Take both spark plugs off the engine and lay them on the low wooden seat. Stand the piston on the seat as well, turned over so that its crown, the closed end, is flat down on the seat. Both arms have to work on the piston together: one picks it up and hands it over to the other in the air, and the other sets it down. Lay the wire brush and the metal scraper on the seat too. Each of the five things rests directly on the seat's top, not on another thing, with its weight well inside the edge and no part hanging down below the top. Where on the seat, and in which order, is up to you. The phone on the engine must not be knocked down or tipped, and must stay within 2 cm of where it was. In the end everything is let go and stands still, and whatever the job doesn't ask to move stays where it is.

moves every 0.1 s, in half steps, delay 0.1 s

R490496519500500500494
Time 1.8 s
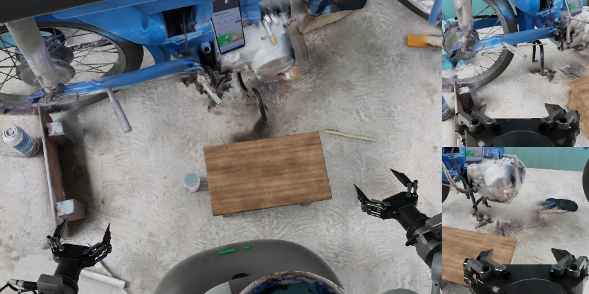C574 R587772310469558575592500538097e594737164 L420772285509559581599503487097e457737145

R480490536502498500494
R462478568504496500484e564528560
R452476587504496502487e648480579
R434472603504492500477
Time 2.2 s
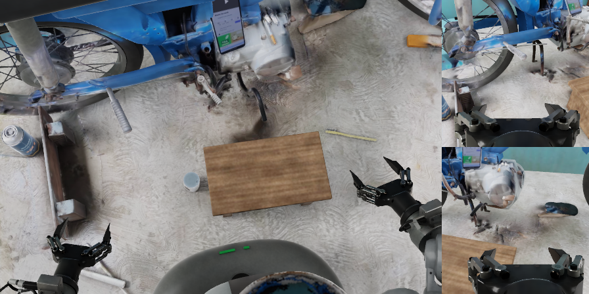C574 R583769320469556577593501537085e603740174 L420772285509559581599503487097e457737145

R430480605500488496484
R425474612502488498475e641464677
R431476613504490498483
R433478613502490496479
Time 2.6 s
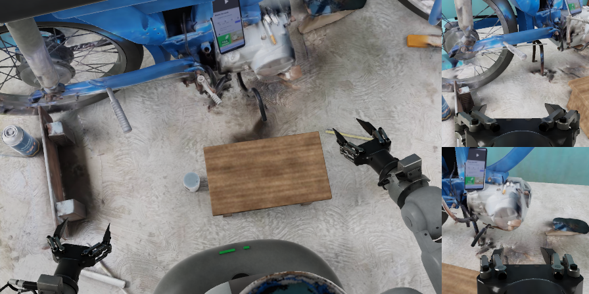C574 R570762343465553577591501541058e633734203 L420772285509559581599503487097e457737145

R435480613500492498487e544474678
R439486614496492496485
R439496614493494493491
R438506616485494488486e498424691
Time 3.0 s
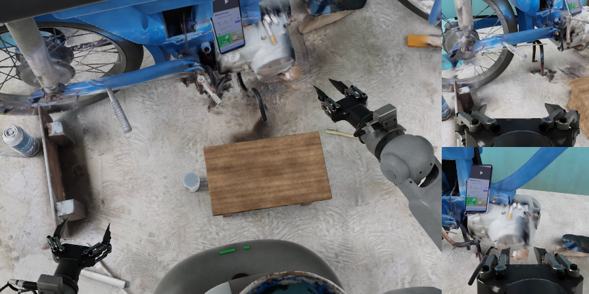C574 R556756367461552576589501545038e640729238 L420772285509559581599503487097e457737145

R441518614480494486490e486396692
R446532619470494480488e463356703
R445540631463496476493e429318713
R448540633461496471500e397286710
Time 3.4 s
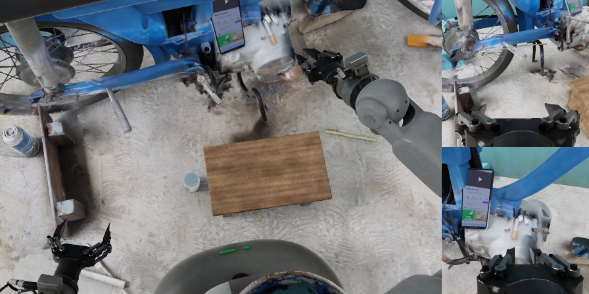C574 R543756386460562567587503549023e637713271 L420772285509559581599503487097e457737145

R456536640461496467500e358266699
R477524628469500468500e355286660
R500510619477502469500e359312623
R522494589491504477500e401374571
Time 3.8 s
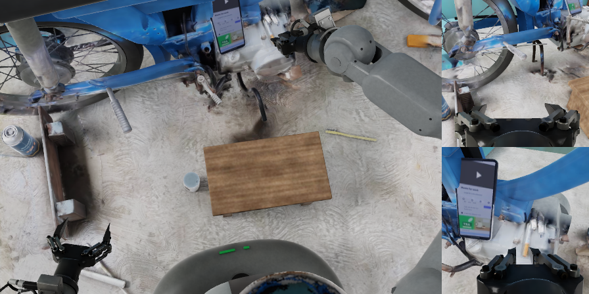C574 R531763400463578550585506553021e622690296 L420772285509559581599503487097e457737145

R527496545500504486500
R514514504
R502506498
hold
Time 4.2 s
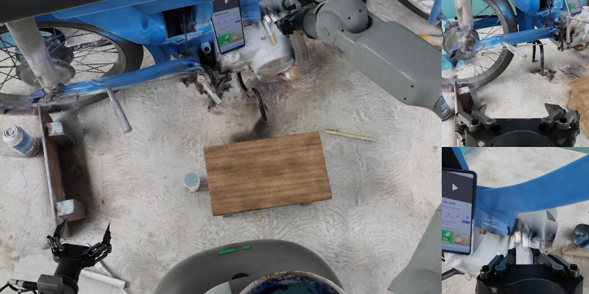C574 R534762409470582549586500551021e611676304 L420772285509559581599503487097e457737145

hold
R499516512500504500495
R495530524500510500495
R495538524500510498495
R492534519e464490518
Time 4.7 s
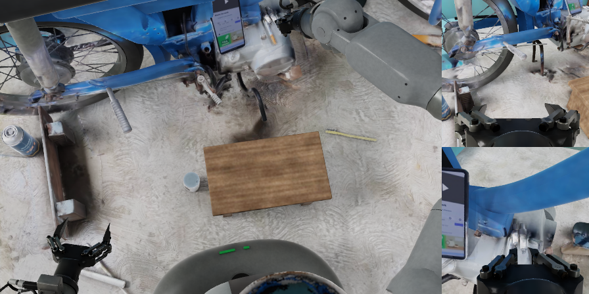C574 R534766411473582550588500547017e609677305 L420772285509559581599503487097e457737145

R494524513e468476514
R503520508
R501516506
R497514506
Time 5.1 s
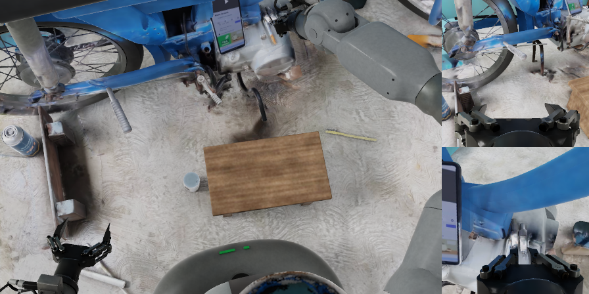C574 R533771414474582551589500546015e604676308 L420772285509559581599503487097e457737145

R498510502e485486504
R500506500e490484503
R502500500500500500484
R500500500500500500484
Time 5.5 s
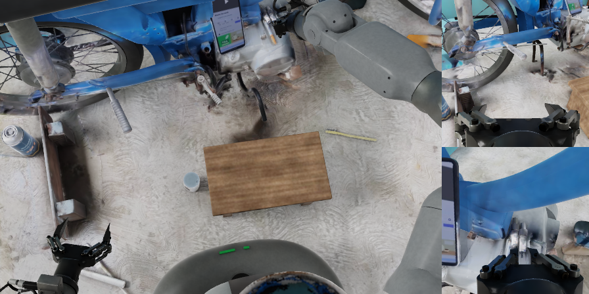C574 R533772414474582551589500546013e602674308 L420772285509559581599503487097e457737145

R500500502500500500489
R500500502500500500489
R500498502500500500489
R500500500
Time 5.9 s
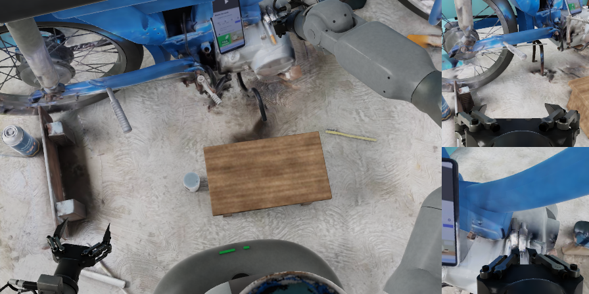C574 R533772414474582551589500546011e602674308 L420772285509559581599503487097e457737145

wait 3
R502484496
R505470491
R513448477
R520438462e537444472
R525446422500502502490e562442455
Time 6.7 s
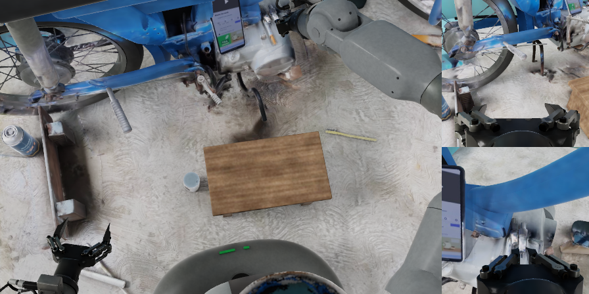C574 R534766411474582551589500546011e607670305 L420772285509559581599503487097e457737145

R533466389500504500490
R530504359498504500490
R523518352498504500490
R520528345498504502490
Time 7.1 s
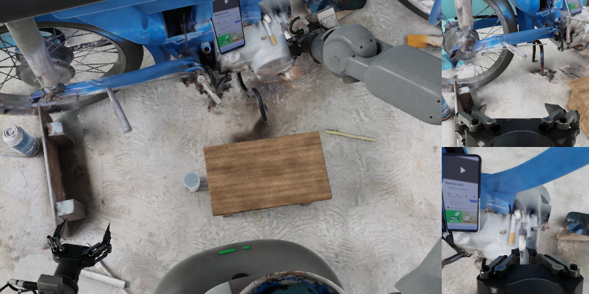C574 R540760390476582553590499543011e620663295 L420772285509559581599503487097e457737145

R520528347498506502490
R521540351498506502490
R516550357498506502490e559548442
R517574367498508502490e545562457
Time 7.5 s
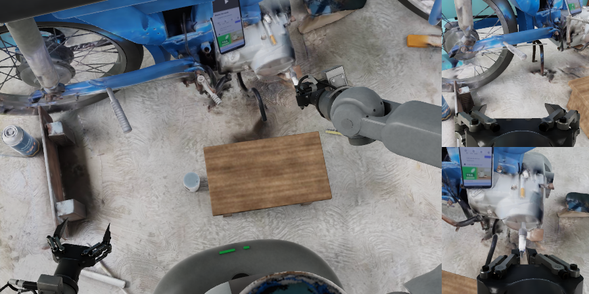C574 R545767362478582554592499538011e633667284 L420772285509559581599503487097e457737145

R514588379498508502490
R511610403498508500490
R509628421496508500490
R507638436496508500490e480578530
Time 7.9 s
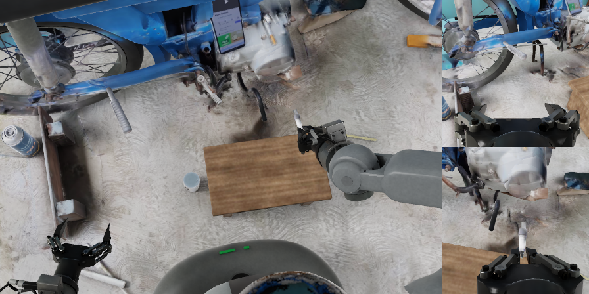C574 R548785342481581555595500532011e638678280 L420772285509559581599503487097e457737145

R508636451498508500490e477588528
R506612468498506500490
R502588480500504498490
R501568492
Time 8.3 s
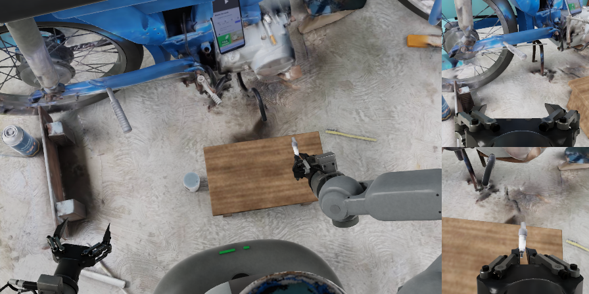C574 R549808333484582555596501528011e633691286 L420772285509559581599503487097e457737145

R501562494e485542506
R500540502e494532499
R500524502
R497508506
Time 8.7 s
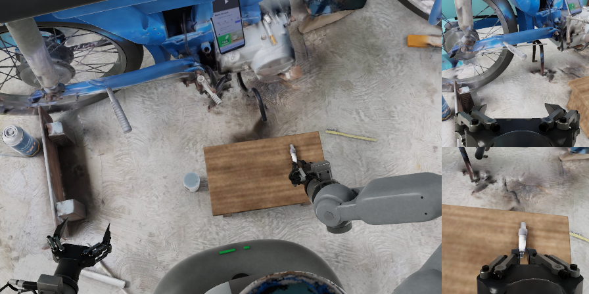C574 R550820331485582555596500527011e630699288 L420772285509559581599503487097e457737145

R498502502
hold
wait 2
R498500500500500500514
R498500500500500500513
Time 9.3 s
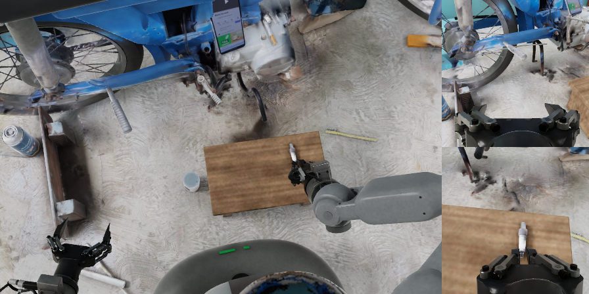C574 R550821332485582555596500527011e629700288 L420772285509559581599503487097e457737145

R503478488500500500511
R509458477
R508418479
R506390483
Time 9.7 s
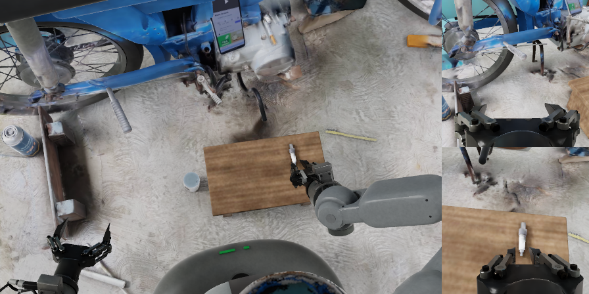C574 R550815329485582555596500527023e632697285 L420772285509559581599503487097e457737145

R499366512e554456436
R492358533e548464437
R488352565504500504500
R483356577
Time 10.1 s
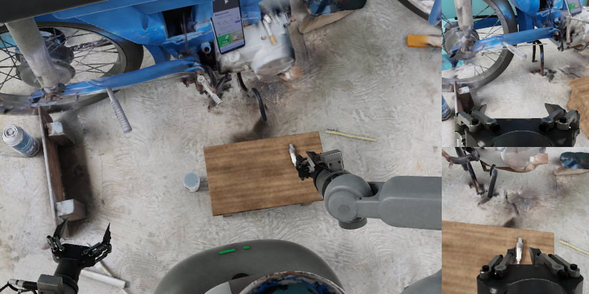C574 R550791331485583554596500528023e640688276 L420772285509559581599503487097e457737145

R482378601504496502500
R480398621504492500500
R480424641504490500500e475492539
R479442649504488500500e466500550
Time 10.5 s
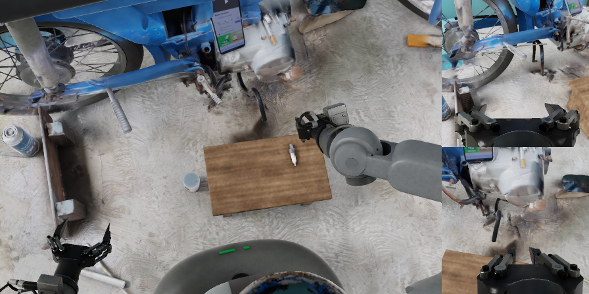C574 R546769350481583553594500533023e640681277 L420772285509559581599503487097e457737145

R478460653502490500500
R480468657502490500500
R478474657502488500500
R480476657502488498500
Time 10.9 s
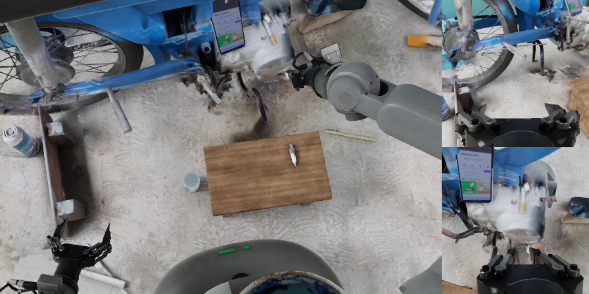C574 R541763375476583551591501541023e633681287 L420772285509559581599503487097e457737145

R472490642502492498500
R465502625
R470516585
R477512560
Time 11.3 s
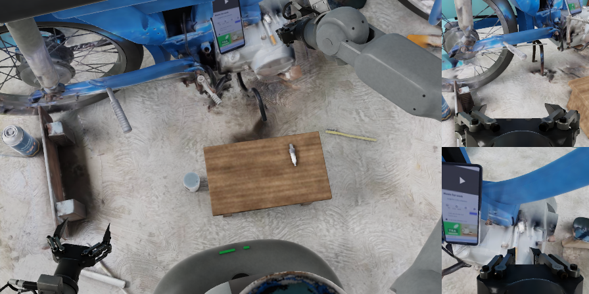C574 R534761404473582550588501547023e616678301 L420772285509559581599503487097e457737145

R489510529e468482518
R499506510e485480506
R506500503
R504500502
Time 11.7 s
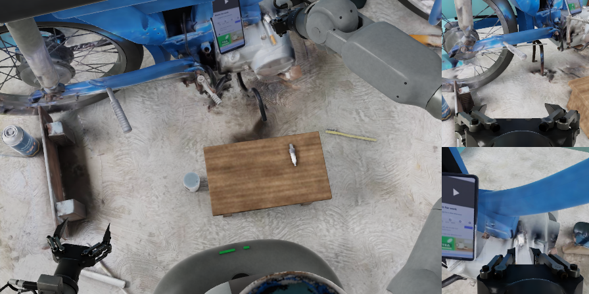C574 R532763409473582550588500547023e609676305 L420772285509559581599503487097e457737145

hold
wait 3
R492506515500498500495
R485514528500496500495
R482524536500496500494
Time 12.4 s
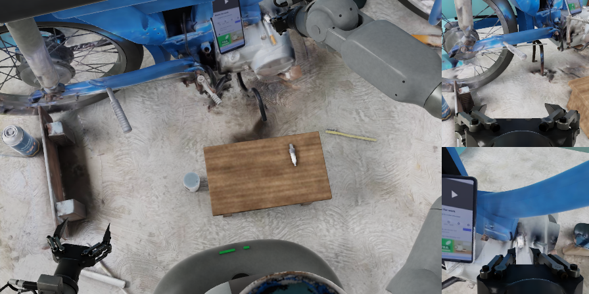C574 R531763411472582550588500548021e607676306 L420772285509559581599503487097e457737145

R482530536e445492524
R487530527e452484519
R496526516
R501522508
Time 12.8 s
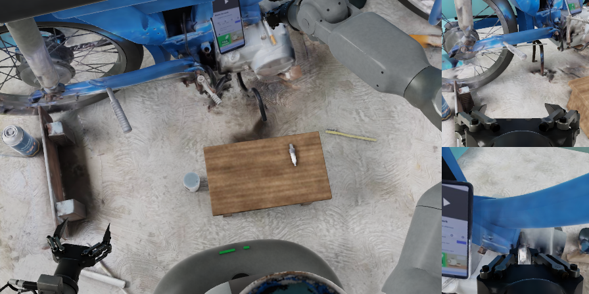C574 R527768417471582550587501549016e599675310 L420772285509559581599503487097e457737145

R502518504
R500518504e479484506
R498518502e475478505
R504510502
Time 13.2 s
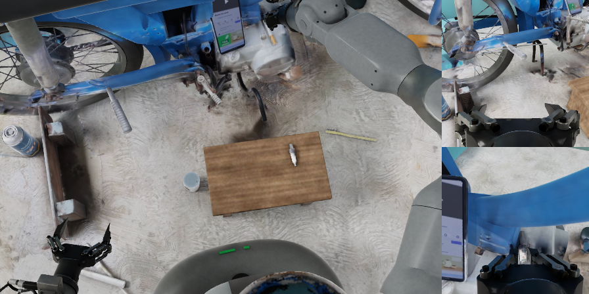C574 R527771418471582550587501549016e596675311 L420772285509559581599503487097e457737145

R502506500
R500500500500498500483
R500500500500498500483
R502500500500500500487
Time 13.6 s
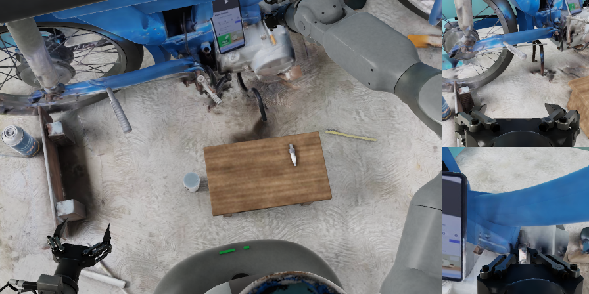C574 R527772418471582549587501550014e594673311 L420772285509559581599503487097e457737145

R502500500500500500487
R502500500500500500487
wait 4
R504484496
R507470491
R515448476
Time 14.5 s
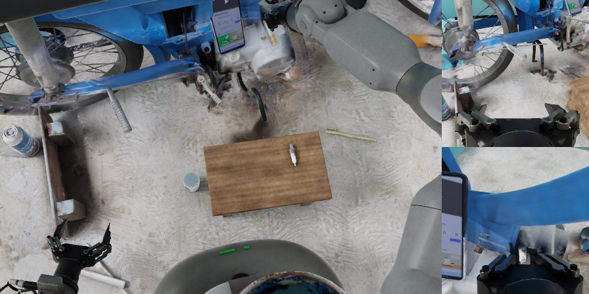C574 R527770418471582549587500550013e596672310 L420772285509559581599503487097e457737145

R519440460e539440474
R527450421500502500490e565436457
R537472388500504498490
R535508353496504500490
